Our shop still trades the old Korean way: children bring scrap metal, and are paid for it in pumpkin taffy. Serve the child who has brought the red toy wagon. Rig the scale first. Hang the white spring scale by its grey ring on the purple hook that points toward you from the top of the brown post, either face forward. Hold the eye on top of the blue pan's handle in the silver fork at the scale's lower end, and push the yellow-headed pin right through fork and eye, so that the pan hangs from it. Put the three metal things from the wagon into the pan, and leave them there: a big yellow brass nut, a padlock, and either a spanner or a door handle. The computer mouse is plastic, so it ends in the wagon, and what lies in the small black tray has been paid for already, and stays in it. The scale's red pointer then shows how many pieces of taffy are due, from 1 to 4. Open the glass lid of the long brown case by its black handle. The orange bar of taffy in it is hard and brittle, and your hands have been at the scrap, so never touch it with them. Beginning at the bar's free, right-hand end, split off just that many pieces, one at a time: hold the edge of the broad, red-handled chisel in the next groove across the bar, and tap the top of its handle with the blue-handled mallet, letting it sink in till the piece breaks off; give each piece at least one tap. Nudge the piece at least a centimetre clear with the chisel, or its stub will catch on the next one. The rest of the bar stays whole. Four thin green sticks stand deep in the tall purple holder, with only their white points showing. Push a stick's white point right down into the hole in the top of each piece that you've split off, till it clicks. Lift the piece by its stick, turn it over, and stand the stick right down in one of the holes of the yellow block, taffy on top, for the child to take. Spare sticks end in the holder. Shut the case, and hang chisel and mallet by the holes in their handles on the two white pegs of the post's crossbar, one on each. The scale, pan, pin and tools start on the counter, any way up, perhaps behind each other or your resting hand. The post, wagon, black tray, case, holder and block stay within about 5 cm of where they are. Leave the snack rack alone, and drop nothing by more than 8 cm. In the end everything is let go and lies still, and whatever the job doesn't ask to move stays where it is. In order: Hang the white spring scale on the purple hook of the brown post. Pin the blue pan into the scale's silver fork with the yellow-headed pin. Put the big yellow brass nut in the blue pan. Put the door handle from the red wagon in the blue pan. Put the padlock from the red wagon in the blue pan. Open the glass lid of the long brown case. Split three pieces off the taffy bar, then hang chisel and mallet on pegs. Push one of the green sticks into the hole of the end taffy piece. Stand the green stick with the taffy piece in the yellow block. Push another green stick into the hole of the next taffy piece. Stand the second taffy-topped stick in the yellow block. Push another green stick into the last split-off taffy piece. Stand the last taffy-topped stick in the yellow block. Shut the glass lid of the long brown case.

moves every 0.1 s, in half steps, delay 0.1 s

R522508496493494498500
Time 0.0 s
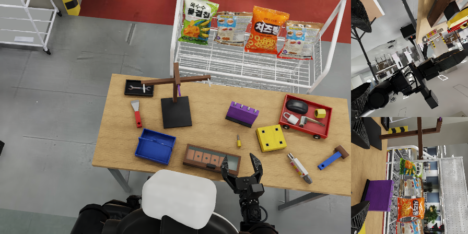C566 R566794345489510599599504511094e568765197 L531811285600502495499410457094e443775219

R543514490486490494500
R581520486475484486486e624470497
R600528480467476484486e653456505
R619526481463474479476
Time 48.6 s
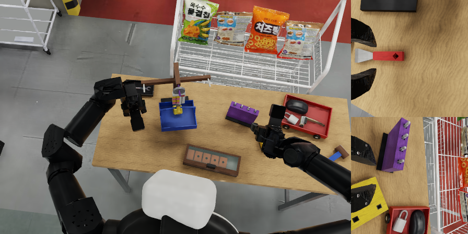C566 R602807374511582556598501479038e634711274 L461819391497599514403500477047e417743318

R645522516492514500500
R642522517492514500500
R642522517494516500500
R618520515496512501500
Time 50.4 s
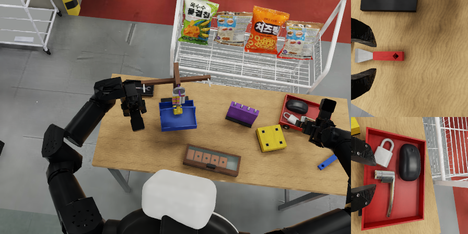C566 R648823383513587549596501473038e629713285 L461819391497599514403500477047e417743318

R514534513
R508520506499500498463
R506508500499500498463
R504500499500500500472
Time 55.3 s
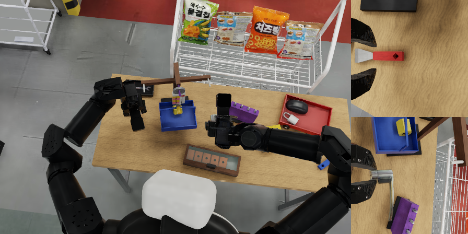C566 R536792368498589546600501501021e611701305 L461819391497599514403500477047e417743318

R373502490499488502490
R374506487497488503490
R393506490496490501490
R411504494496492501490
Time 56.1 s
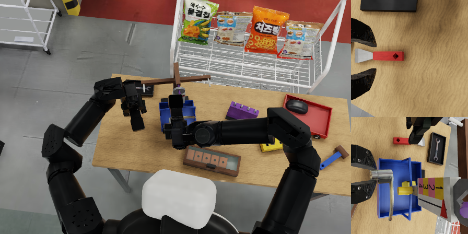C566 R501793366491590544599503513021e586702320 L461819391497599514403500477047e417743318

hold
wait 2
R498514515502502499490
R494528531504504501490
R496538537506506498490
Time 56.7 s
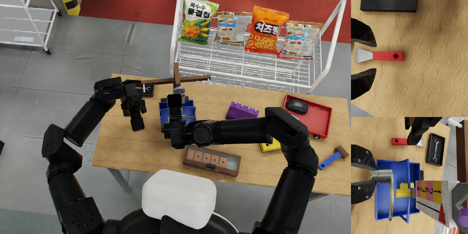C566 R500795369491589545599504512021e584704321 L461819391497599514403500477047e417743318

R498540538506506498490
R497540526
R502542514
R500538506e494534502
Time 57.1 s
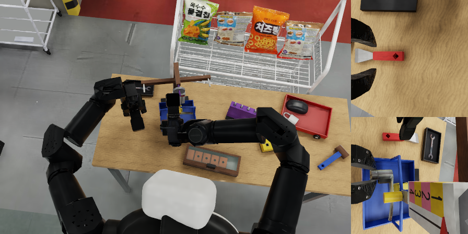C566 R499803374493587548599503510021e581709322 L461819391497599514403500477047e417743318

R501534504e498536501
R501530502499500498490
R504526505501500496490
R504526507503500495490
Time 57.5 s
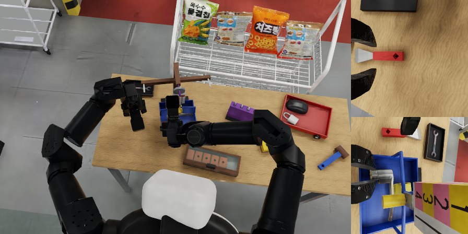C566 R499809376494587549600501510021e579714323 L461819391497599514403500477047e417743318

R508526506504500493490
R508526506504500493490
R508524506504500493490e491530498
R507516502503500495490e499526498
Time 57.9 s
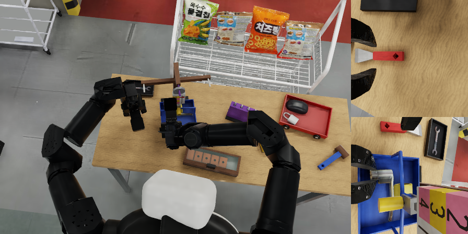C566 R501813378498585552599496510021e577716323 L461819391497599514403500477047e417743318

R501508496
hold
hold
hold
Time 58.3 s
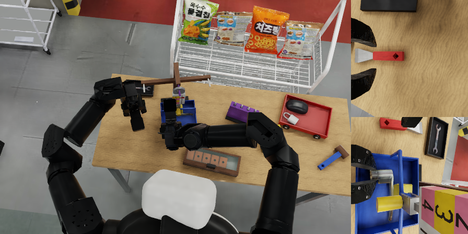C566 R501814377498585552599496510021e577719323 L461819391497599514403500477047e417743318

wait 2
R500502500499500498514
R500502500500500500507
R500500500500500500505
hold
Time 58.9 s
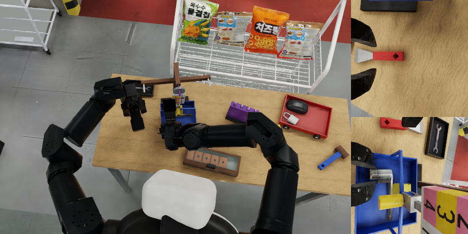C566 R501814377499585552599495510027e576719323 L461819391497599514403500477047e417743318

hold
hold
hold
R501482489
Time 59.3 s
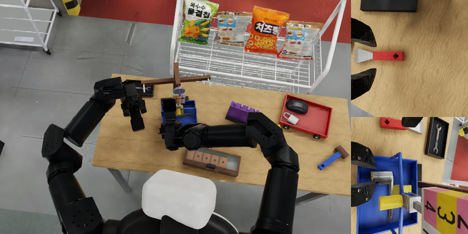C566 R501814377499585552599495510027e577718323 L461819391497599514403500477047e417743318

R501464481
R497444474
R498436469
R496440470e524482496
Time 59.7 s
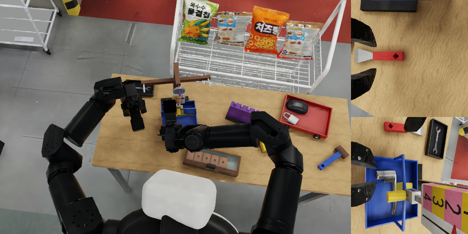C566 R501805372499586552599495510027e580715322 L461819391497599514403500477047e417743318

R496446472e520484497
R518466483499496502500
R543482496497492503500
R585492507492486502505
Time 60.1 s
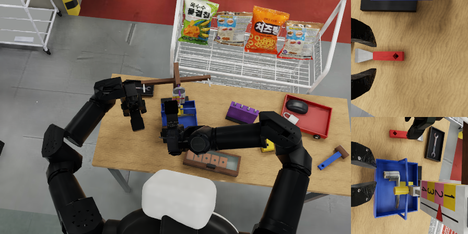C566 R505798368497586551599496513027e589710319 L461819391497599514403500477047e417743318

R612494508488482501505
R633494517490484501507
R636494518490482501506
R640498519491484498507
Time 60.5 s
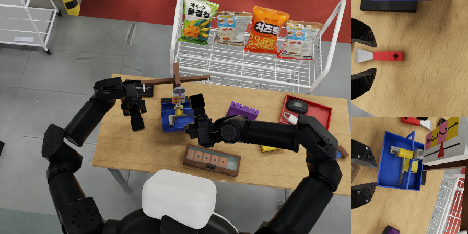C566 R530797369488590541596500529033e606704310 L461819391497599514403500477047e417743318

R639498524493486498505
R639504522491486498507
R639504524493488498505
R639506524495490497507
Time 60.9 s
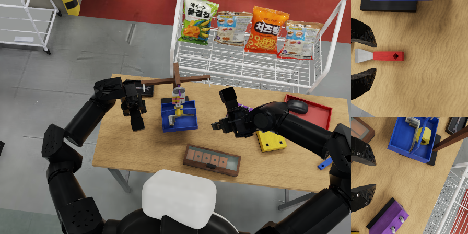C566 R557798373484593534592501540039e617700300 L461819391497599514403500477047e417743318

R637510522493490498505
R637514524495490495507e512490482
R638514526496492495505
R639520522494492493506
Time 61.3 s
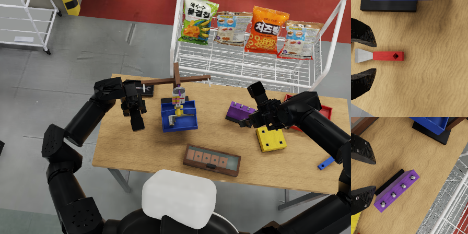C566 R585801378483594529587501549046e621699295 L461819391497599514403500477047e417743318

R639522522494494493505
R635526523496496493500
R633532523498496492500
R630538520498496492500
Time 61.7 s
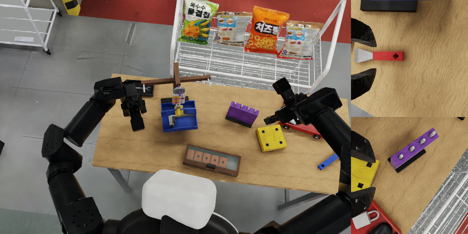C566 R612806383486596526584498554050e620701297 L461819391497599514403500477047e417743318

R628540520498496492500
R609536518498498492500
R593532514497500490500
R561524510498500494500
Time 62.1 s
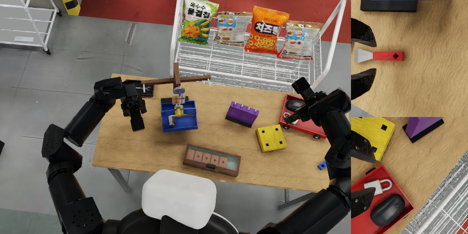C566 R635813388490597524582494557050e617708301 L461819391497599514403500477047e417743318

R543516505501502496500
R523508500
R508504498
hold
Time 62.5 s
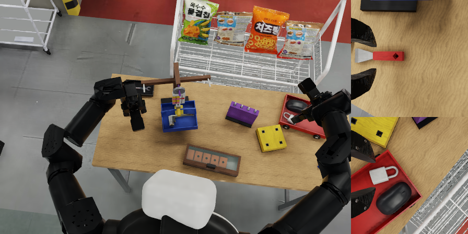C566 R639814388492597524583493556050e615712303 L461819391497599514403500477047e417743318

hold
R499520504
R498538509
R497528503
R501522504
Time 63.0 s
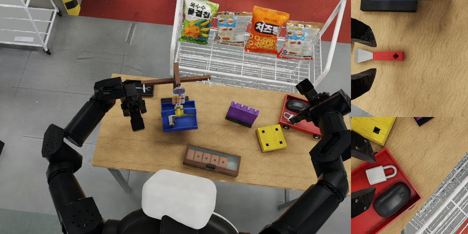C566 R638819389492597524582493556050e612716305 L461819391497599514403500477047e417743318

R500522508
R497520503
R499516502
R499516504
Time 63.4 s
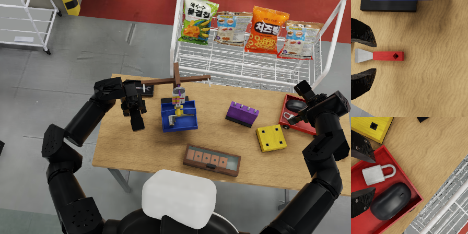C566 R638823390492597524582493556050e609720307 L461819391497599514403500477047e417743318

R497512503
R499508502
R499510504
R498510501
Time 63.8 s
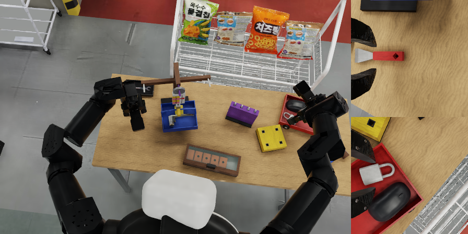C566 R638825391492597524582493556050e608723308 L461819391497599514403500477047e417743318

R498510501
R499510502
R497512503
R498512501
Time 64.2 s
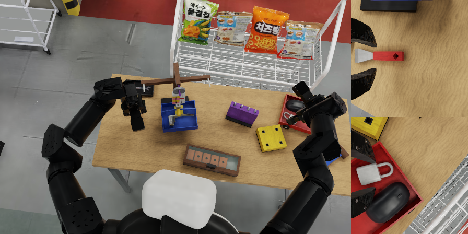C566 R638826392492597525582492556050e606725309 L461819391497599514403500477047e417743318

R499510496498498501460
R498506494498498501460
R501506496498500499460
R501504496498500499461
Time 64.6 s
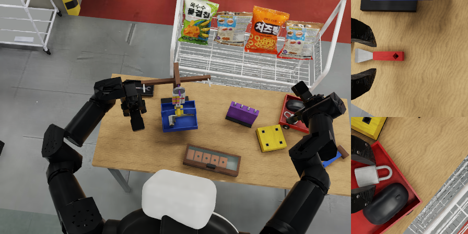C566 R638827392492597524582493557040e604727309 L461819391497599514403500477047e417743318

R501504496500500500461
R501504496500500500461
R501504496
R501504496
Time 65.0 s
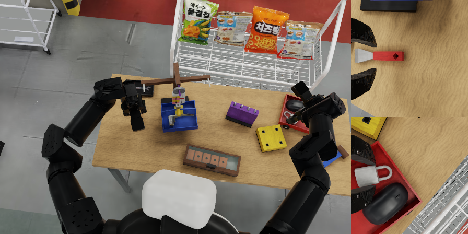C566 R638827392492597525582493557040e605726309 L461819391497599514403500477047e417743318

R501504496
R501504496
R501504496
R501504496
R501504496
R501504496
R501492496
R500482494
R499466496
R498454501
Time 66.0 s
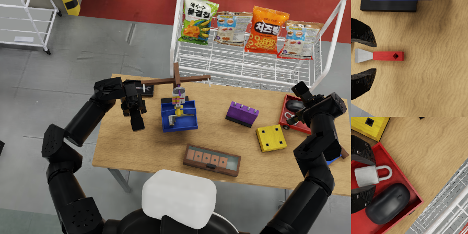C566 R638825390492597523582493557040e608722308 L461819391497599514403500477047e417743318

R498454507
R498460507
R497476505
R500486506
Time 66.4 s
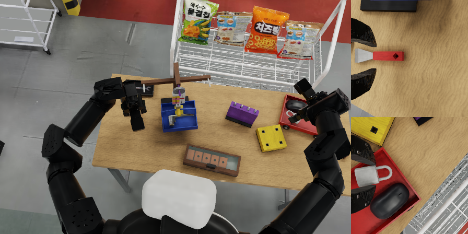C566 R637819390492597523582493557040e611716307 L461819391497599514403500477047e417743318

R501494504
R502492506
R502492506
R502492506
R502492506
R502492506
R501494504
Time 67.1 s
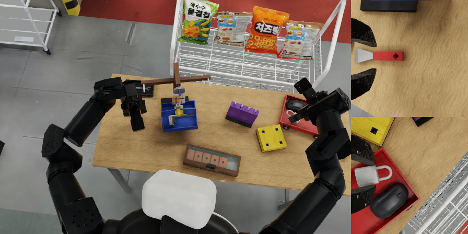C566 R637818390492597524582493557040e611716306 L461819391497599514403500477047e417743318

R501496502
R501498502
hold
hold
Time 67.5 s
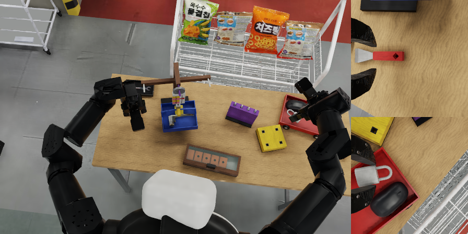C566 R638818391492597524582493557040e611715306 L461819391497599514403500477047e417743318

hold
hold
R479484498501502504490
R459468495502504508490
R423440492504508513490
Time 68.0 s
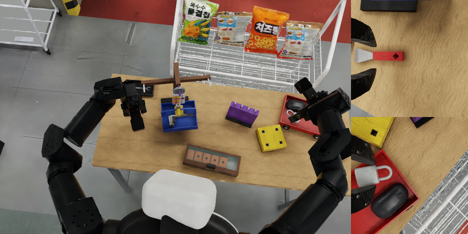C566 R634815389491597524583494555040e614711304 L461819391497599514403500477047e417743318

R397424487505512517490
R377420484505512519490
R372424480505514519490
R366434475505514519490
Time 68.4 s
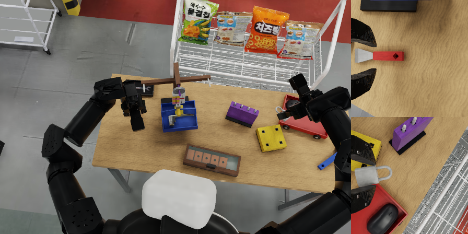C566 R613801385482594529590503544040e621701296 L461819391497599514403500477047e417743318

R366442473507516517490
R370456472506516513490
R374466471505516511490
R373480469507516509490
